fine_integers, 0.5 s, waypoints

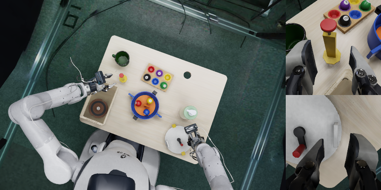R 312 -333 95, 27 22 -94, 63 -78 0, 29. L 463 211 168, 63 -70 -32, -74 -67 0, 46. Camera 334 -13 1535, 8 3 -100, 34 -94 0
31181,-33275,9499,-28073,-9903,-5102,2926,46328,21145,16773,20367,-9054,14600,4601

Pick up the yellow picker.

30998,-33412,9429,-28126,-9834,-5032,3016,49043,19198,12313,19591,-9984,14054,4740
